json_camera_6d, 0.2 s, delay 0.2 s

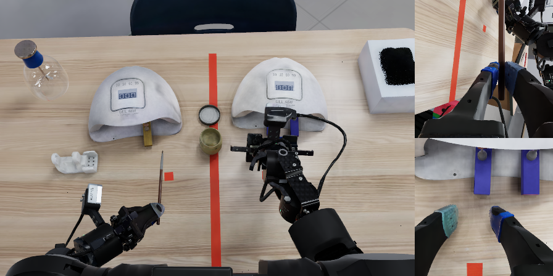R 135 6 913, 4 -22 97, 100 6 -2, 32. L -86 129 740, 72 -38 59, 38 -49 -78, 6. Camera 867, -3 -41 -91
{"right": {"position": [0.135, 0.006, 0.913], "rotation": [0.056, -0.973, -0.223, 0.998, 0.063, -0.022], "gripper": 0.032}, "left": {"position": [-0.086, 0.129, 0.740], "rotation": [-0.584, -0.784, 0.211, 0.382, -0.495, -0.781], "gripper": 0.006}}

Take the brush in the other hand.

{"right": {"position": [0.114, 0.026, 0.873], "rotation": [0.176, -0.976, -0.127, 0.965, 0.146, 0.216], "gripper": 0.032}, "left": {"position": [-0.086, 0.129, 0.740], "rotation": [-0.586, -0.783, 0.211, 0.380, -0.495, -0.781], "gripper": 0.000}}
